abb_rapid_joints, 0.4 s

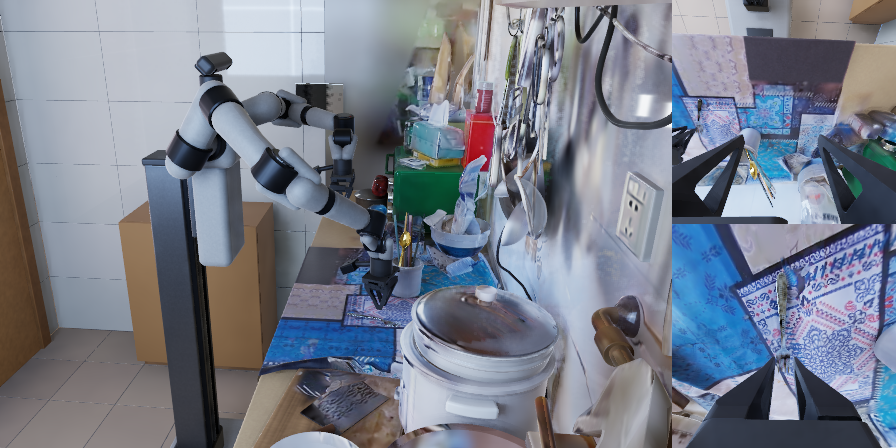R joints -57 33 -79 -77 -39 -24 -54, 438 -129 54, 2 0 -100, 37 93 1, 23. L joints -19 82 -17 -142 -20 -47 -85, 311 181 230, 1 0 -100, -2 100 0, 89. Camera 451 -1475 765, -9 93 -34, 100 10 0
T_ROB_R: MoveAbsJ [-57.2,33.5,-78.7,-76.6,-39.1,-24.1,-53.7], vmax, fine, tool0;
T_ROB_R: g_MoveTo 23.4;
T_ROB_L: MoveAbsJ [-19.1,82.2,-16.5,-142.4,-20.3,-46.6,-84.5], vmax, fine, tool0;
T_ROB_L: g_MoveTo 89.0;

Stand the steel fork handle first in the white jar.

T_ROB_R: MoveAbsJ [-55.6,32.6,-79.1,-75.7,-39.9,-23.7,-53.3], vmax, fine, tool0;
T_ROB_R: g_MoveTo 24.8;
T_ROB_L: MoveAbsJ [-19.1,82.2,-16.4,-142.0,-20.2,-47.0,-84.4], vmax, fine, tool0;
